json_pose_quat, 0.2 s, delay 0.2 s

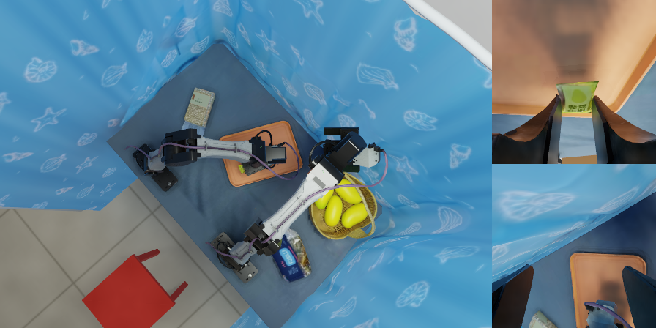R 501 -168 279, 66 6 -75, -48 -73 -49, 86. L 263 -10 41, 0 0 -100, -34 -94 0, 28. Camera 137 -149 1356, 10 11 -99, 74 -67 0
{"right": {"position": [0.501, -0.168, 0.279], "rotation": [0.158, -0.873, 0.333, -0.320], "gripper": 0.086}, "left": {"position": [0.263, -0.010, 0.041], "rotation": [0.000, -0.985, 0.173, -0.001], "gripper": 0.028}}

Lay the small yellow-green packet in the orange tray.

{"right": {"position": [0.501, -0.168, 0.278], "gripper": 0.087}, "left": {"position": [0.262, -0.014, 0.016], "rotation": [0.005, -0.985, 0.172, 0.005], "gripper": 0.042}}
